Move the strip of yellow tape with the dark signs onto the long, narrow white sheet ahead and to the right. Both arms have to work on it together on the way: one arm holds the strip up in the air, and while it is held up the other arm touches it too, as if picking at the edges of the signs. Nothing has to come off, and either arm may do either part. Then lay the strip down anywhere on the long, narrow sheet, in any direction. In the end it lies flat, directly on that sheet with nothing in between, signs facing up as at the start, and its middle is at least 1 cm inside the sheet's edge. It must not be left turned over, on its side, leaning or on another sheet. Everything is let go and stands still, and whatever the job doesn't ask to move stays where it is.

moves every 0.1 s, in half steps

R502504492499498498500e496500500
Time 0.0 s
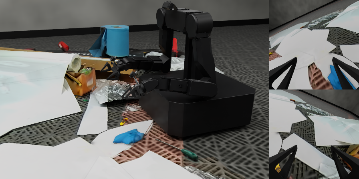C520 R453644720414538465454473584099e554637785 L490641612412534467478531592099e609637634

R503512468497492495500e483500498 L502500496
R512528436498484488500e465498495 L502500496
R516544410498476480500e443496493
R526556393500470477500e429492492
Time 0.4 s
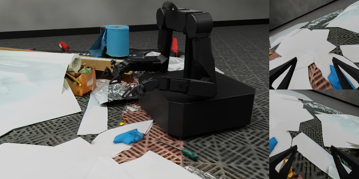C520 R457650706424545453441481578099e547636784 L490641612412534467478531592099e609637634

R538572389506468474500e419488491
R555588390510464469500e415484489
R565600405518464467500e410478487
R570610433525466467500e409472485
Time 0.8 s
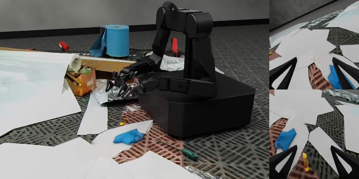C520 R470666684450564441420493560099e531633781 L490641612412534467478531592099e609637634

R569618460531466469500e410468487
R563622494536472470500e416464486
R553620525541476474500e420462486
R540612551543480478500e429462488
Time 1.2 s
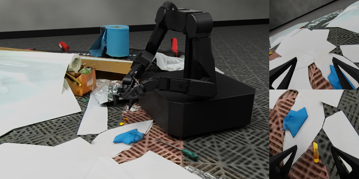C520 R485689683479584451409501541099e515627778 L490641612412534467478531592099e609637634

R525600568543486482500e436462488
R509584576539492487500e446466490
R500566572532494491500e457470493
R494546561525496495500e468476496
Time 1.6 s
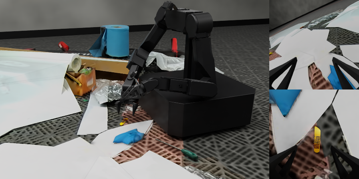C520 R490704695491595471406501534099e506621777 L490641612412534467478531592099e609637634

R490526543517500497500e480484498
R488510519507502500500e490492499
R490502506
R490500503
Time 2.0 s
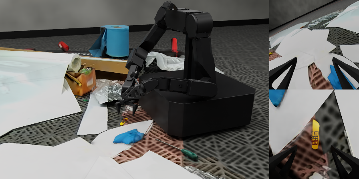C520 R490706699491597476406500534099e504620776 L490641612412534467478531592099e609637634

R490500503
R490500503
R490500503
R492500502
R495500503
hold
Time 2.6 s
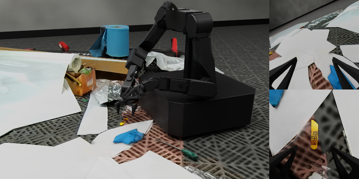C520 R489706699491597476406500535099e503619776 L490641612412534467478531592099e609637634

hold
hold
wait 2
R498512497508500498460
R496522493513500495460
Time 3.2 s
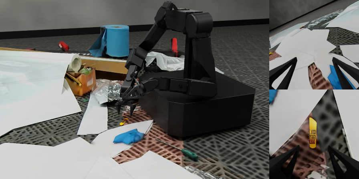C520 R488708701492598480407499536074e503619775 L490641612412534467478531592099e609637634

R498526485515500494462
R505524476514500492482
R507528484512500493500
R502530492510500497500
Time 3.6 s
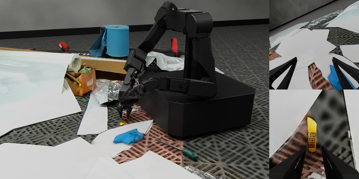C520 R487713699496599490407499536045e502620767 L490641612412534467478531592099e609637634

R504522495
R505516493
R506508490
R507504489
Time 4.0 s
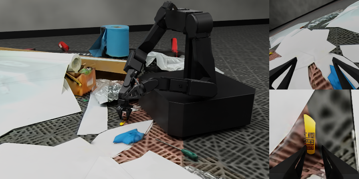C520 R487716701496600492407499536045e502621765 L490641612412534467478531592099e609637634

R508502486
R508502486
R508502486
R509502488
R509502488
R509502488
R511502487
R508502486
R508502486
R509502488
R509502488
R509502488
R511502487
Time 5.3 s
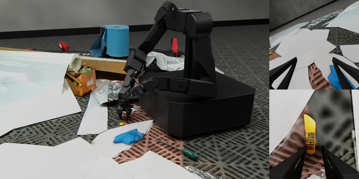C520 R487716701496600493407499536045e502621765 L490641612412534467478531592099e609637634

R511502487497498499472
R509502488497498499472
R507502492500500500484
R505502497500500500495
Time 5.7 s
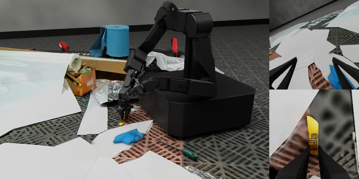C520 R487716699496600492407499536023e502621764 L490641612412534467478531592099e609637633

R504502495500500500495
R504500495500500500495
R504484495499500498505 L483510503503512498494
R501468495 L466520508506526499494
R495446491493488500500 L468542521505540497487
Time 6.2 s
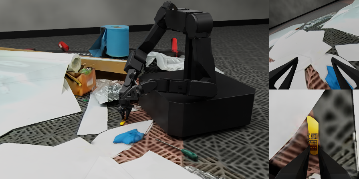C520 R488714698497600492406500535023e502621764 L487642615409535477487528595093e608636631

R493434495488478500500 L475560544508550493490
R472426495485468502500 L493576564510552490485
R470424487480460502500 L497572566511552491490
R466428480480458502500 L498564565511552491485
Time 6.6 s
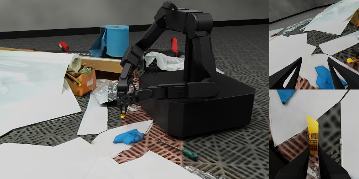C520 R486702696502598482401504513023e496614770 L484653629408536517525520595072e606632619

R464434481482456501500 L499562563510552490490
R453442478482458501500 L497560564509552492485
R444450479483460503500 L497562566509550492490
R435464482486462503500 L493564568508552491490
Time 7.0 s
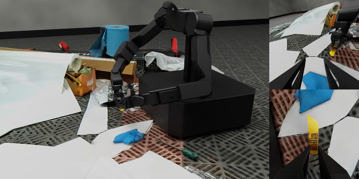C520 R480689689514594467403505475023e486603767 L485663648427534559566510575050e592627610

R436470477486462503500 L490562568510552490495
R445478472489468504500 L481550552508542491500
R452484477492474502500 L477540548507532492500
R466494492497484502500 L484528537503522494500
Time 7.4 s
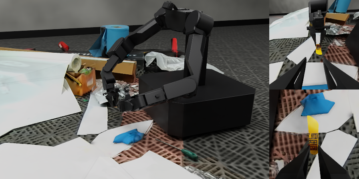C520 R472684683522590462412501452023e480595758 L482671659449532580585504553046e573623608

R471498498499494503500 L487522521501514495500
R486500503 L494514506501506497500
R490500503 L496508500
R496498500 L499504503
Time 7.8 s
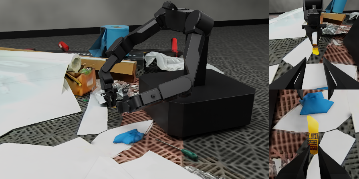C520 R469685683522590462413501451023e479594755 L482673661453532582587502549046e568622609

R496496500
R496496500
R496496500
R497496499
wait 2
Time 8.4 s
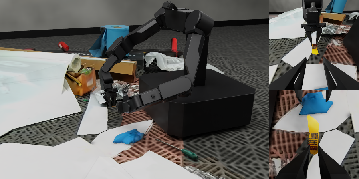C520 R469684683522590462413501451023e479594755 L482673661453532582587502549046e568622609

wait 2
L494504510504498502500
L490510522507496505500
L484518537510496506495
L484520544512496505495
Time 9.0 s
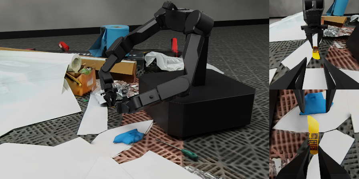C520 R469684683522590462413501450023e479594755 L479674666450525583586503551042e565623612

L486520536507498500493
L485514527
L488506511
L492504507
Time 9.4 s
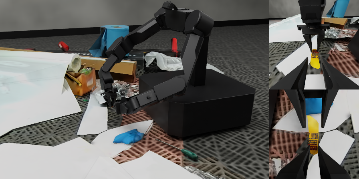C520 R469684683522590462413501450023e479594755 L476677671449523583586503552036e562624617

L497504502499500498495
L500502500499500498495
L497498499500500500492
L499498498501500502492
